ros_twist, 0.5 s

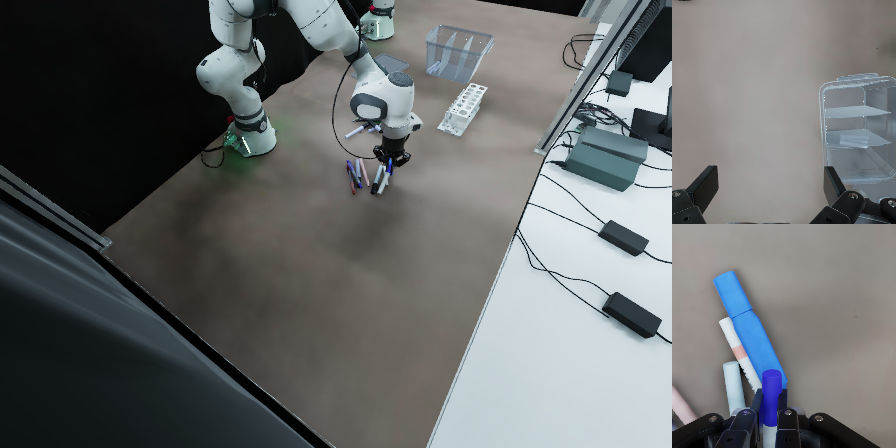R 546 -409 39, 0 0 -100, 99 16 0, 14. L 550 524 478, -1 7 -100, -7 -99 -7, 88. Camera 854 -1146 862, -34 44 -83, 83 55 -6

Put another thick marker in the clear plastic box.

right_twist: {linear: {x: -0.029, y: 0.160, z: 0.194}, angular: {x: 0.14, y: -0.05, z: -0.05}}
right_gripper: {position: 0.000}
left_twist: {linear: {x: 0.000, y: 0.000, z: 0.000}, angular: {x: 0.00, y: 0.00, z: 0.00}}
left_gripper: {position: 0.088}
